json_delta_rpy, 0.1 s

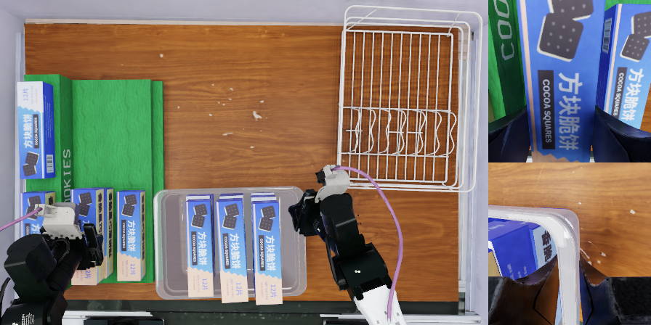R 337 -115 105, 44 38 -82, 3 -91 -40, 17. L 266 354 123, 48 1 -88, 2 -100 0, 52. Camera 452 8 971, -2 0 -100, 2 -100 0

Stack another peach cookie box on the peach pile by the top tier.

{"right": {"grip": 0.01}, "left": {"position": {"x": 0.3, "y": 0.0, "z": 0.1}, "rotation": {"roll": 0.0, "pitch": -0.2, "yaw": 0.1}, "grip": 0.79}}
